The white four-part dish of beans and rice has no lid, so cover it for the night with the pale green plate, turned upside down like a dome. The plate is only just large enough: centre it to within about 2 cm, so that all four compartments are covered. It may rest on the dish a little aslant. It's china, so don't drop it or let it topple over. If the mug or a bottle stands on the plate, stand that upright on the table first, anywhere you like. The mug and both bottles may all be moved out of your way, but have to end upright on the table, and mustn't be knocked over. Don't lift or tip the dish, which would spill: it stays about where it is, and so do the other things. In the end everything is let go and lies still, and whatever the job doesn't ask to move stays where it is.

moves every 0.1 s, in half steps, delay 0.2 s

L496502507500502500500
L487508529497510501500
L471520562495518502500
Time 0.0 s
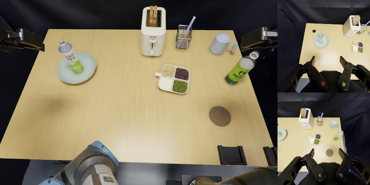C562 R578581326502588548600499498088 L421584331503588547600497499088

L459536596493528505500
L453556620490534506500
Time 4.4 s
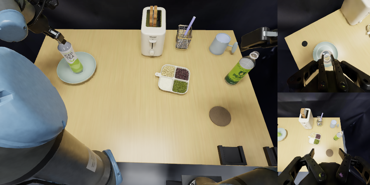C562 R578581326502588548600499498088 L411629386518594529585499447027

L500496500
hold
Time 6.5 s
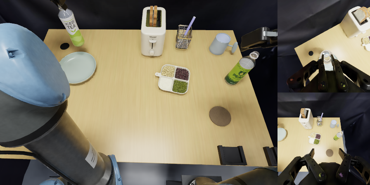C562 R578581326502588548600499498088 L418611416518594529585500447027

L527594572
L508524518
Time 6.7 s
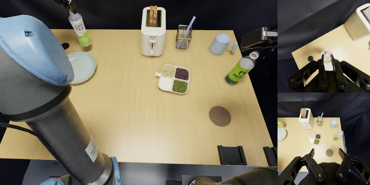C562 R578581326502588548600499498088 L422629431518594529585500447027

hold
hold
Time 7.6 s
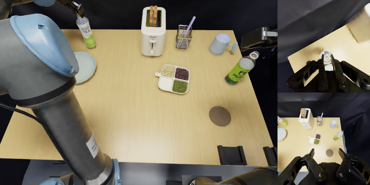C562 R578581326502588548600499498088 L423633433518594529585500447027

L500510500500500500529
L500508500500500500529
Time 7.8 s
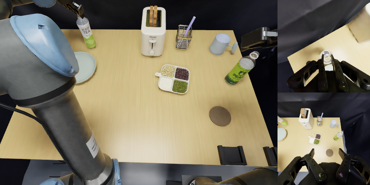C562 R578581326502588548600499498088 L423633433518594529585500447027

L500506500500500500529
L500502500500500500521
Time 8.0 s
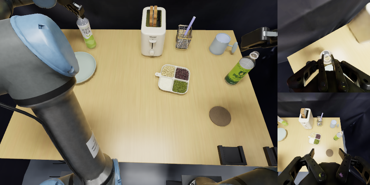C562 R578581326502588548600499498088 L423634433518594530585500447031

L500504500498500499509
hold
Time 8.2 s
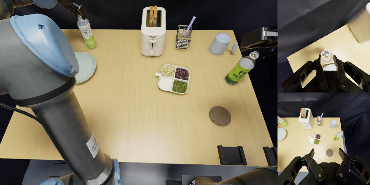C562 R578581326502588548600499498088 L423634433518594530585500447056

hold
hold
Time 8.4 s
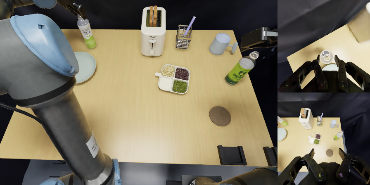C562 R578581326502588548600499498088 L423634433518594529585500447056

hold
hold
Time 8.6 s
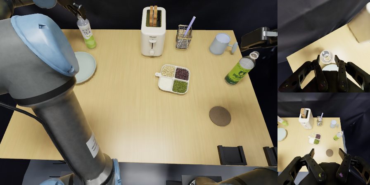C562 R578581326502588548600499498088 L423635433518594529585500447056

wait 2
L497468496
L494436490
L494398490
L495384493
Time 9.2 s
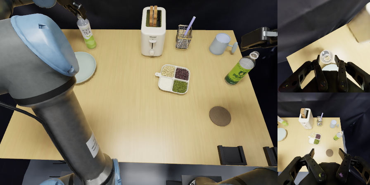C562 R578581326502588548600499498088 L423631432519594528585499448056

L497418496
L499462497
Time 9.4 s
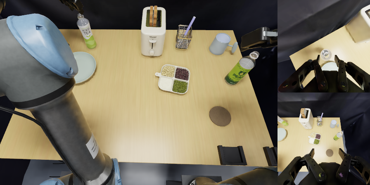C562 R578581326502588548600499498088 L423623432519594528585499447056

L501494498
L500496500
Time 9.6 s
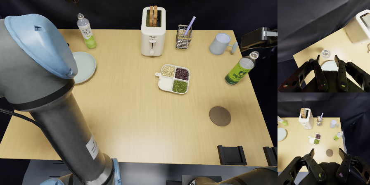C562 R578581326502588548600499498088 L422616432519594529585499447056

L500496500
L500496500
L500496500
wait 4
L467536482491492495500
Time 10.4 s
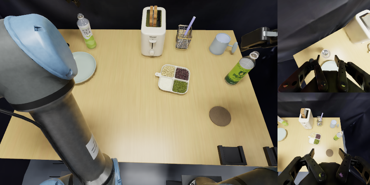C562 R578581326502588548600499498088 L422616431518594529585499447056

L385626426469476481500
L304726346443454462500
L349682372455464469500
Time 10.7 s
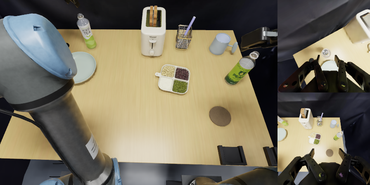C562 R578581326502588548600499498088 L416622428520595525587494452056

L363678342453458461500
L389660331455458457500
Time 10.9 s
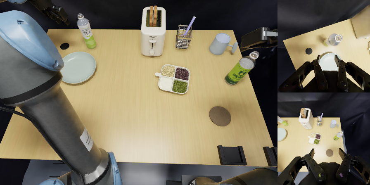C562 R578581326502588548600499498088 L396644412530595510592474469056

L403638347461462463500
L456574410478478477500
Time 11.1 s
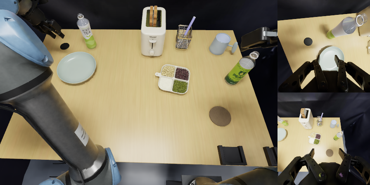C562 R578581326502588548600499498088 L386658398541591502590460485056

L488528468493492492500
L490520476495494493500
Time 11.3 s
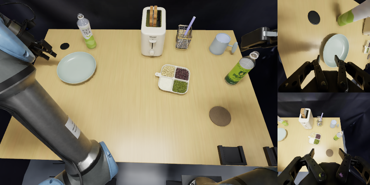C562 R578581326502588548600499498088 L382664390547588500588453493056

L503506499
L503504499
